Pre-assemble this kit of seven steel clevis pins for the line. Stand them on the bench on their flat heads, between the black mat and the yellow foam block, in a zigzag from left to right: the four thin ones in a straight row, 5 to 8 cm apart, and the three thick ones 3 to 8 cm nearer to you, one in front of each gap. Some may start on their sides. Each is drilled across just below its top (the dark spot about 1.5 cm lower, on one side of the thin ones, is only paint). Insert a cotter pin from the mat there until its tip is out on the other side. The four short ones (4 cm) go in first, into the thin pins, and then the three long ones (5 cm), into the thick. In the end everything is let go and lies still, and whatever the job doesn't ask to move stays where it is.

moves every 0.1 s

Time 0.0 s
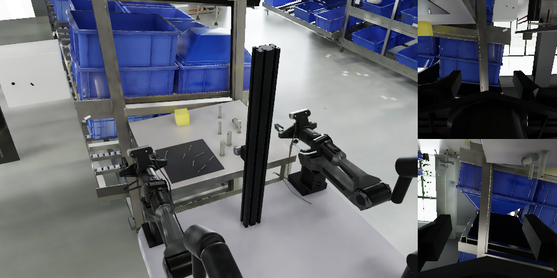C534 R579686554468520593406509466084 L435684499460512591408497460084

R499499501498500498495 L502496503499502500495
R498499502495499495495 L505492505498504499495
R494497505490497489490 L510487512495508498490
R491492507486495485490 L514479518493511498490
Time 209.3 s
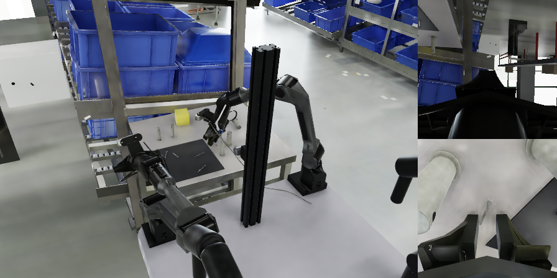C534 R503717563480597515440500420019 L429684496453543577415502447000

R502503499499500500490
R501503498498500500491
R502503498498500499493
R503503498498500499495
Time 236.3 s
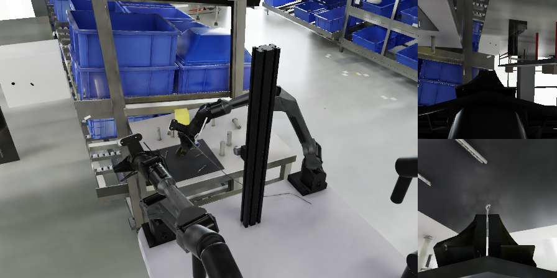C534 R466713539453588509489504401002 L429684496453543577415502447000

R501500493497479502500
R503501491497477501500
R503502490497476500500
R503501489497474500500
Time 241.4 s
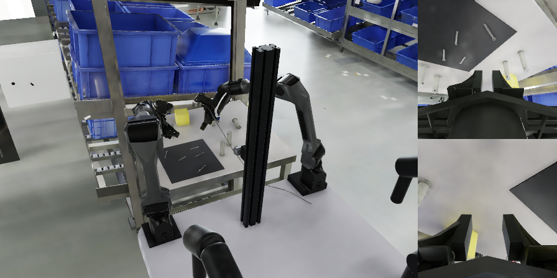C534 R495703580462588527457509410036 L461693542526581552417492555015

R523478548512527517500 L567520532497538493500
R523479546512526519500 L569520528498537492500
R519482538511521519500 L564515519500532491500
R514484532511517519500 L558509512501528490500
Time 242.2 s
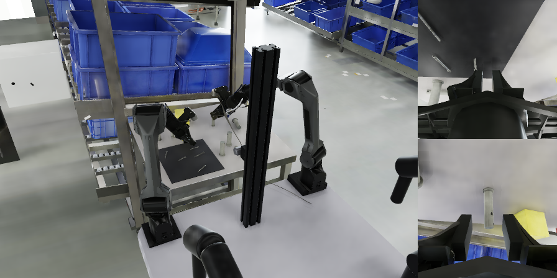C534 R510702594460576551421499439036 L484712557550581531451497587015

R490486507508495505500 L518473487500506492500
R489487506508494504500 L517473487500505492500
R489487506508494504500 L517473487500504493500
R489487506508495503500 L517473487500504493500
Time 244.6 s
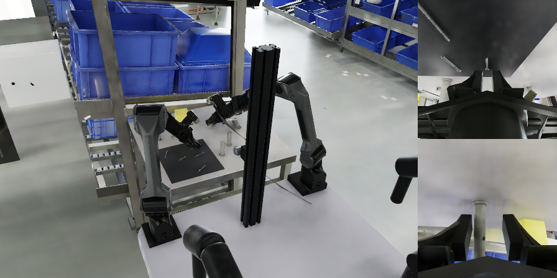C534 R503712599452570553425499434036 L490714555557576530456499590015

R505505504500502498500 L497511499
R506505504500503497500 L497510498
R507505505500503497500 L497509498
R508505505500504496500 L497509498
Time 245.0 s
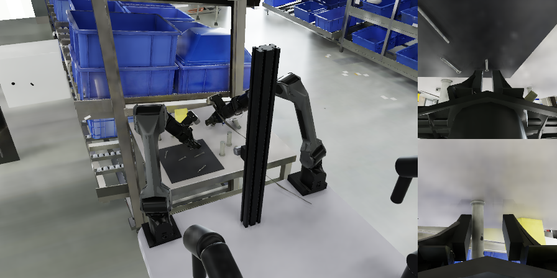C534 R502712599451570553426498433036 L490714555557576530455498590015

R508505505500504497500 L497509498
R506503505500503497500 L497507499
R503501503 L498505500
R502500502 L498504499
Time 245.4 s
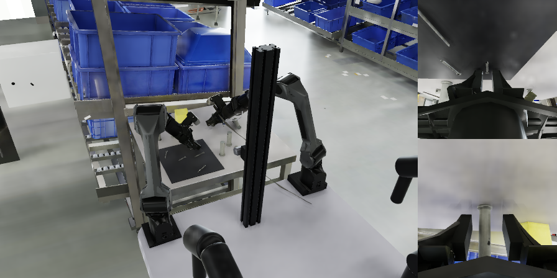C534 R504713600455571554424501436036 L489715554557577530455499589015

L498504499
L498504499
L498504499
L498503499
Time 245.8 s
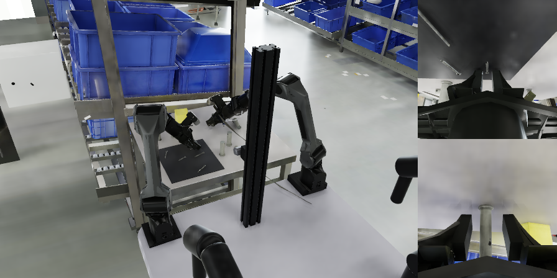C534 R504713600455571554424501436036 L489715554557576530455499589015

L498503500
L498503500
L498503500
R500499500500500501495 L499503499499500500495
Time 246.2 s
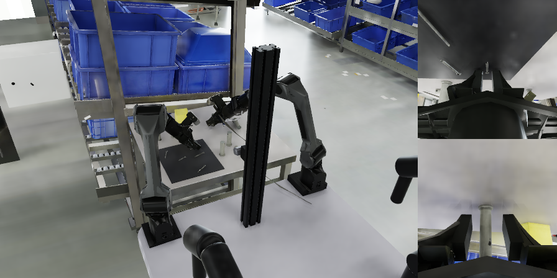C534 R504713600455571554424501436036 L489715554557576530455499589015

R500499500500500501495 L499503499499500500495
R500499500500500501490 L499503499499500500493
R500500500500500500490 L499503499499500501494
R499500500500499500490 L499503499499500501495
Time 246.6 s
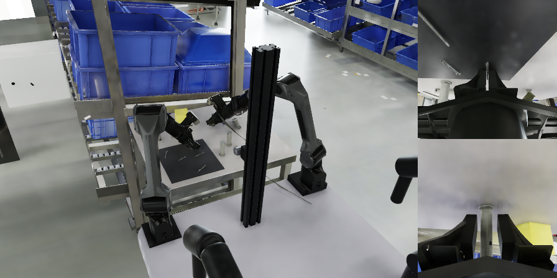C534 R504713600455571554423501436022 L489715555557576530454500589002

R499500499500499500490 L499502499
R499499499500500500490 L499502499
R499500499500500501492 L499503499
R499500500500500501494 L499502499
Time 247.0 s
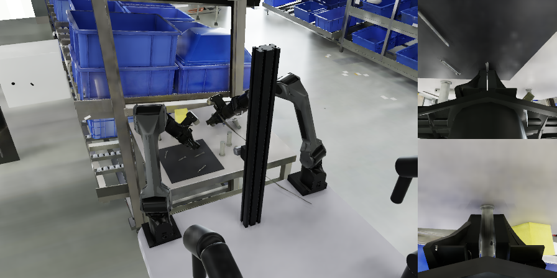C534 R504713600455571554423501436013 L489715555557576530454500589001

R499500499500500500495 L499502499
R500500499500500500495 L500502499
R500500499500500500505 L500502499
R500499500 L499502499
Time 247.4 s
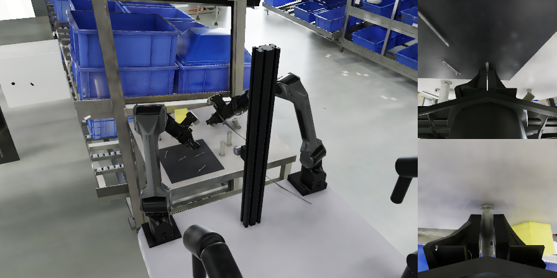C534 R504713600455571554423501436013 L489715555557576530454500589001

R500497498 L499502499
R499494497500499500500 L500502499
R496489486500496503500 L500500499
R493484475499493506500 L500497499
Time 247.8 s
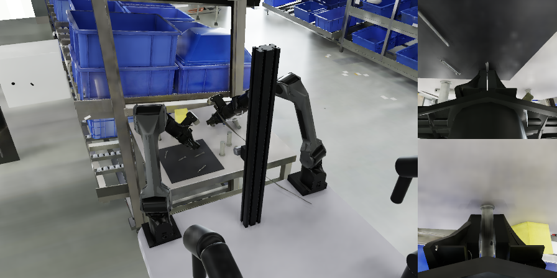C534 R504713599455571554424500435013 L489715555557576530454500589001

R488477457500488511500 L500487502498498499500
R485473444500485515500 L500476505497495497500
R488470434502484519500 L501457510495489492500
R491467431503484522500 L504437515494484488500
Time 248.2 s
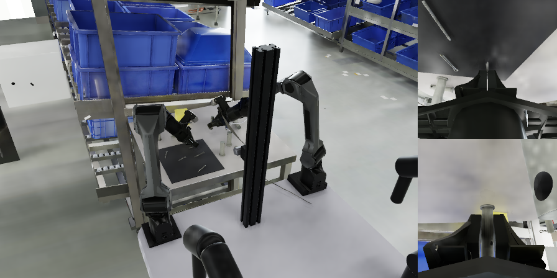C534 R502705580437565544436490424013 L488712556556577529447507584001

R498464434505486524500 L506417517492479483500
R502461438505487525500 L506405516491476481500
R504461444507490525500 L506404510489474480500
R505461449508492526500 L507406505488474479500
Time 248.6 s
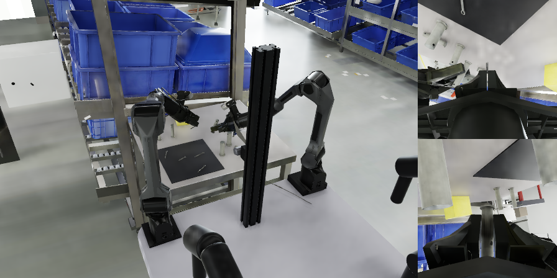C534 R504697562422550537449482416013 L488692562559573535430525567001

R496465459509495525500 L515421501488475479500
R487467468510498524500 L523435498488476479500
R475475478512503520500 L533458496490480481500
R468482484513507516500 L539473495493483482500
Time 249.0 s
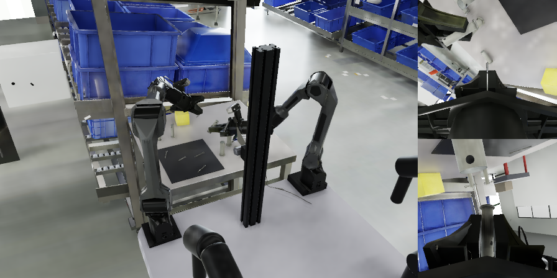C534 R501688548411528536458480412013 L492677562562569538422550538001

R472492490512509510500 L536486495498487486500
R477494495511509508500 L532494494500490489500
R486493500509507507500 L524494494503494493500
R491492502508505506500 L518491494505496495500
